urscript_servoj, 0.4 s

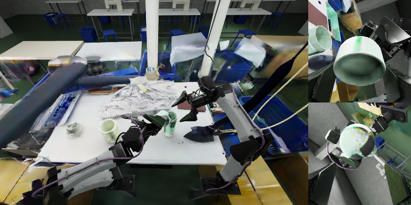R joints 19 100 113 -80 -57 57, 257 -40 348, -8 86 -51, -46 -48 -75, 87. L joints -56 50 37 16 -27 -70, 230 39 319, 87 -49 4, -20 -27 94, 78. Camera -125 64 853, 66 3 -75, 3 -100 -1
servoj([0.3371, 1.7492, 1.9748, -1.3993, -0.9891, 0.9919]) # right
rq_move(0) # right
servoj([-0.9829, 0.8787, 0.6519, 0.2723, -0.4644, -1.2156]) # left
rq_move(28) # left

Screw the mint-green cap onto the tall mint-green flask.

servoj([0.3473, 1.7102, 1.8986, -1.2305, -1.0091, 1.0453]) # right
servoj([-0.9829, 0.8787, 0.6503, 0.2723, -0.4644, -1.2156]) # left
rq_move(149) # left
